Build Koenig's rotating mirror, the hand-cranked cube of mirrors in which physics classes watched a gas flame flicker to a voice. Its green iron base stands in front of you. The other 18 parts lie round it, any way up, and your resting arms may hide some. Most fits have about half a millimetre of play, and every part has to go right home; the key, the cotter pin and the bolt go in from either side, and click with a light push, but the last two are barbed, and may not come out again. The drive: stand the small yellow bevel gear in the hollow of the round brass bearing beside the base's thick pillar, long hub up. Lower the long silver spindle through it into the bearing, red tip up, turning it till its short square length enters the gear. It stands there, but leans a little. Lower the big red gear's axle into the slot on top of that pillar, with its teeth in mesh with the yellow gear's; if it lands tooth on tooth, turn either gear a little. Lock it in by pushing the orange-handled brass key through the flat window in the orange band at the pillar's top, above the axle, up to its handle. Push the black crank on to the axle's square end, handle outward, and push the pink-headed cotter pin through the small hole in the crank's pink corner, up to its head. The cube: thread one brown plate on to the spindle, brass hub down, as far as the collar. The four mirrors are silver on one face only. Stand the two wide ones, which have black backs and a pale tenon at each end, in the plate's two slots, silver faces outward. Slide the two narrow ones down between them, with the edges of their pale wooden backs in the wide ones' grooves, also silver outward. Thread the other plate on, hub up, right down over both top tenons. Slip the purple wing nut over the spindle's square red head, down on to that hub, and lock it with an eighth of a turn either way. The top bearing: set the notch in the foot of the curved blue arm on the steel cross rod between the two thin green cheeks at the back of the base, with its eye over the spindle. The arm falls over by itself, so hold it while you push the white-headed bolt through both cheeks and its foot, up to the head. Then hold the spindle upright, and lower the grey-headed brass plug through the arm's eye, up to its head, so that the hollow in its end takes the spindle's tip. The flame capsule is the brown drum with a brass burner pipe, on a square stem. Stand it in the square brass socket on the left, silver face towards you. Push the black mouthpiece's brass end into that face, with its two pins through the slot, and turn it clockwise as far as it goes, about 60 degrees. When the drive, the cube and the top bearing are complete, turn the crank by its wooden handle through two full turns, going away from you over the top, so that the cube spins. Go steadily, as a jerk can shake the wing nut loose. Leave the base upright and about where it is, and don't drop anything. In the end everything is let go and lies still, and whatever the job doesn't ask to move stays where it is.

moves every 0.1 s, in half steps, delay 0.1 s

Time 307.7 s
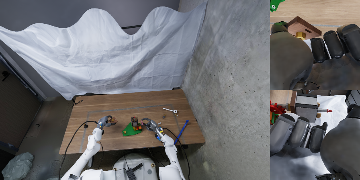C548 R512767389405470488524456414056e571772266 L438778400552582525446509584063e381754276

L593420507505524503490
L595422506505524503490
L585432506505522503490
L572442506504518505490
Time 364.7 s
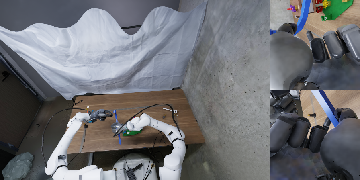C548 R452762378481559579598503521012e570736344 L440749398592533480486577563027e368728296

L530520502497500500500
L523512500
L520506499
L520506499
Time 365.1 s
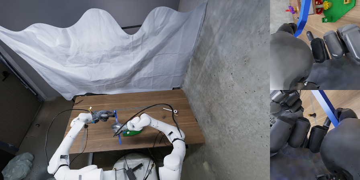C548 R452762378481559579598503521012e570736344 L444752399592533480486577562027e369730297

L519506498
L516504497
L516504497
L517506496
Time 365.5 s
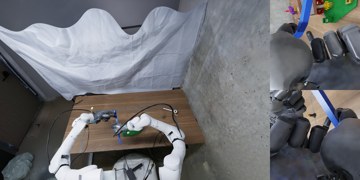C548 R452762378481559579598503521012e570736344 L447753398592533480486577562027e370731298

L512504496
L509504495
L510504497
L507502499499500498474
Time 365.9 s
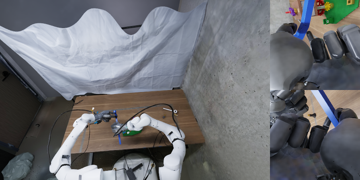C548 R452762378481559579598503521012e570736344 L449753398592533480486577562027e370732298

L504502499499502498474
L500502500500500500490
L500502500500500500490
L500500500500500500490
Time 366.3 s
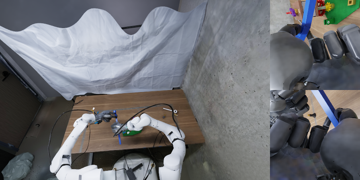C548 R452762378481559579598503521012e570736344 L450753398592533480486577562012e371733299

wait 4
R500500500500500500517
R500500500500500500517
R500500500500500500513
hold
hold
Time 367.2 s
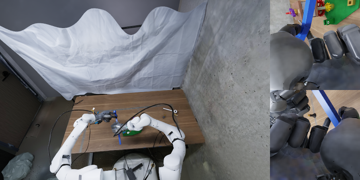C548 R452762378481559579598503521025e570736344 L450754398592533480486577562012e371733298

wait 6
R502498496
R502494490
R507482477
R511470466
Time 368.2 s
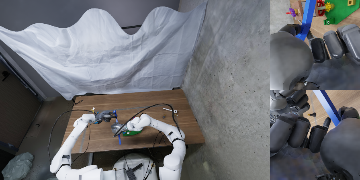C548 R453761376481559578598503521025e571735344 L450754398592532480486577562012e371733299

R518468462500502500519 L503498513503500503490
R524472463498504501519 L507496528507500505490
R531484475494506502510 L516494549513498507490
R534494485493508503500 L523492564520498509490
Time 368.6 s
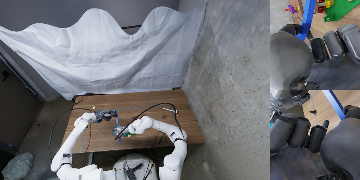C548 R456756369482560578598504520042e574734343 L451753402592536481484575564012e372732301

R529502494494508502500 L523492551516500507490
R528504493491508502500 L526490548519500508490
R532504492490510503500 L531488557527498511491
R529504497491510502500 L530490543522500508491
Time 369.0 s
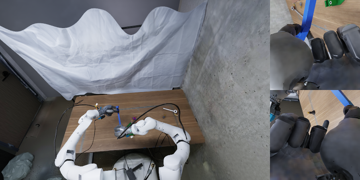C548 R462755367484564575599507514042e580734339 L454751414589544489478563574012e375734307

R535506495490512503500 L535490536522502508491
R543506493485514504500 L536490548530500512491
R556508493479520506500 L545486543536500512491
R563508495476524509500 L549488532534500511491
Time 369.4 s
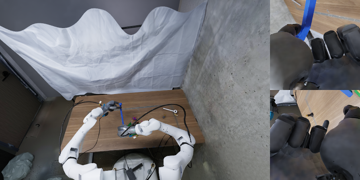C548 R469756365489570570599511505042e587734334 L460748423585552500473545585012e378736311

R567510497474526509500 L551488518533500509491
R568512499472528507500 L552492510535502508491
R565512501472528507500 L553494498535502508491
R562512504472528510500 L552498491533502506491
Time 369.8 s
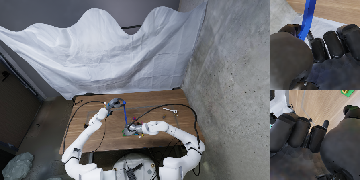C548 R481757365495582557597517485042e599731322 L468744429581556515469519593012e381740312

R559512506472528510500 L555498479535504505491
R559514506472528507500 L555496473535502505491
R557514510472528507500 L555498460534502503491
R554514513472528507500 L558498451534504503491
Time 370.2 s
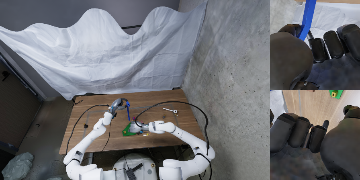C548 R491758365498591541591519464042e607725311 L477741426579554530469492595012e383745308

R549514516472528507500e510508461 L551510448528504503491
R548512518471528508500e503528466 L541522452521502501491
R541510518470528511500 L526536466511500501491
R539512523471528508500 L515546477
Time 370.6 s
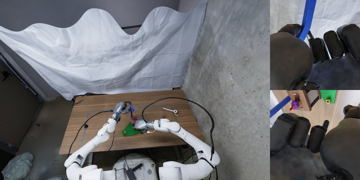C548 R500759368498597523582515444042e610724304 L485741418578548540470473592012e384750304

R537512524471528508500e493536485 L507536489
R534512526472528510500e487552487 L503526495
R524508527472528513500 L503512497
R524508529472528510500 L503506497
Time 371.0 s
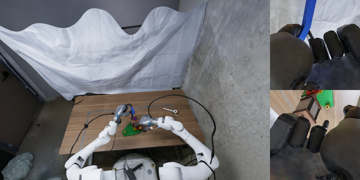C548 R507761373494600504569507427042e609729300 L486747417578548540470473592012e384751301

R522508534472526510500 L503502497
R521508535472526510500e486530509 L503502497
R516506539472528510500e483532514 L503502497
R510502541472528510500
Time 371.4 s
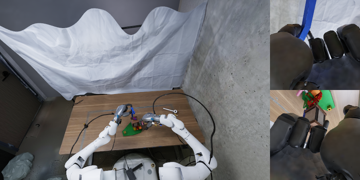C548 R511763379486598486553495416042e608733301 L486747416578548540470473592012e385751301

R507504543472526510500
R507504546475526510500
R503504549475526510500
R501504548472526510500
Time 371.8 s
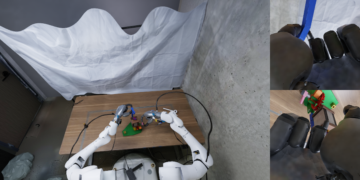C548 R512764387476592471538481409042e605736305 L486747416578548540470473592012e385752301

R496502552472526510500
R493502555472526510500
R489500556473526511500
R486500555475526510500
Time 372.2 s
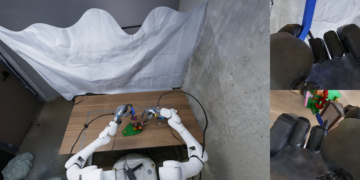C548 R512765398463583459522465409042e600739312 L486747416578548540470473592012e385752301

R489500537485516507500
R488498530488510504500
R488500530488510504500
R488500530488510504500
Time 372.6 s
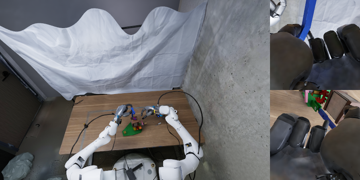C548 R510766405454576454513455412042e595741319 L486747416578548540470473592012e385752301

R489500524491508505500
R492500519493508503500
R496500511
R496500511
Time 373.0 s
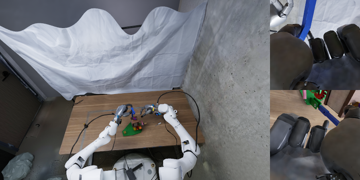C548 R508766409450572452510450414042e592741323 L486747416578548540470473592012e385752301

R496500514497504500500
R494500515496504501500
R493498516494504502500
R494500512
